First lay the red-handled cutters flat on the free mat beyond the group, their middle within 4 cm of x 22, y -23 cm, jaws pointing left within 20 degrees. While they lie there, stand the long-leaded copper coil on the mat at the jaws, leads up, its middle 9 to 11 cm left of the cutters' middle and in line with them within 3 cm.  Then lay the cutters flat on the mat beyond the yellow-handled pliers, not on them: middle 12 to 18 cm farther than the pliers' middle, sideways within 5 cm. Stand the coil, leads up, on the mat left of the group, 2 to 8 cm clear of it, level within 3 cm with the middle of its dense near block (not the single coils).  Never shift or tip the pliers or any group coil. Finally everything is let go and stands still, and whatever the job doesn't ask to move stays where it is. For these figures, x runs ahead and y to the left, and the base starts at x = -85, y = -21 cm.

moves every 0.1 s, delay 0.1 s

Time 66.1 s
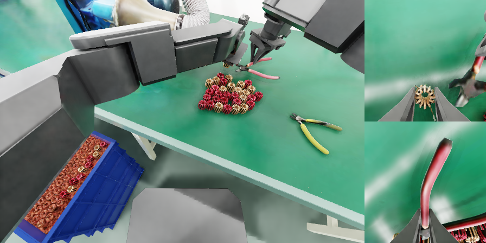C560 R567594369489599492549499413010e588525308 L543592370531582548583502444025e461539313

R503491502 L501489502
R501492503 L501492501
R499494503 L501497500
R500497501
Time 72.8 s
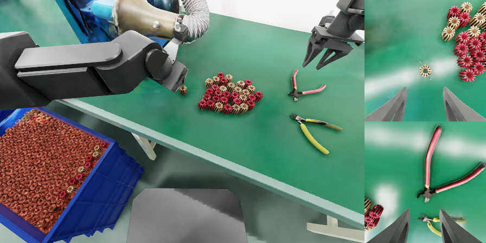C560 R601579346496599487596500473038e621502283 L495580333535582545578501437047e405535299

R501496500 L500495500
R500497500
hold
hold
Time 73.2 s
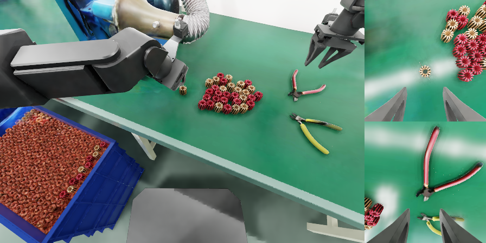C560 R601578346496599487596501473038e622502282 L495579333535582545578501437047e405535299

hold
hold
hold
hold
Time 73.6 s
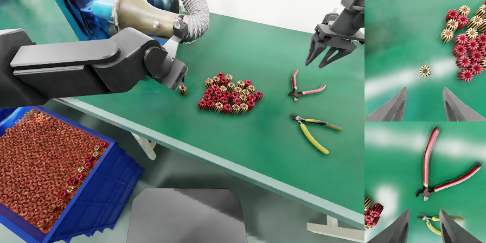C560 R601578346496599487596501472038e622502282 L495579333535582545578501437047e405535299

hold
hold
hold
hold
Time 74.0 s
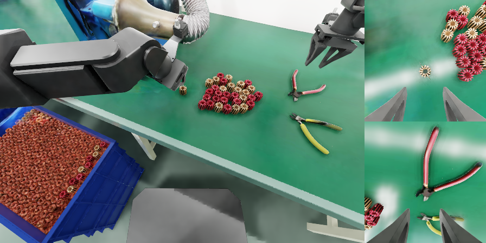C560 R602578346496599487596501472038e622502282 L495579333535582545578501437047e405535299

hold
hold
hold
hold
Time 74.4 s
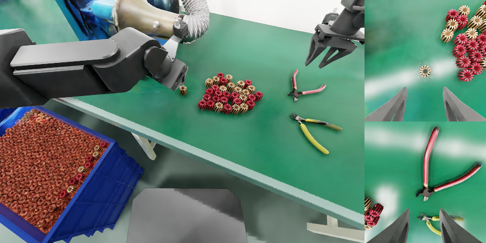C560 R602578346496599487596501472038e622502282 L495579333535582545578501437047e405535299

done
